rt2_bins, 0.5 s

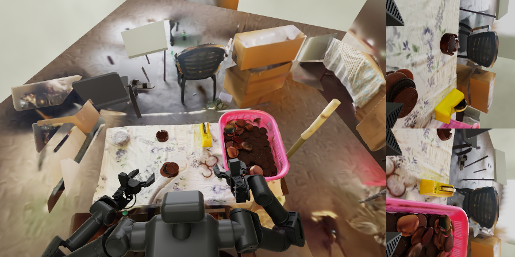R 375 -234 281, 82 11 -57, 15 -99 2, 108. L 408 220 135, 80 -43 -43, -36 -90 23, 108. Camera -130 -41 1348, 57 -2 -82, -4 -100 -1

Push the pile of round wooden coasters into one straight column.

0 128 128 128 128 128 128 0 157 112 129 132 170 122 0
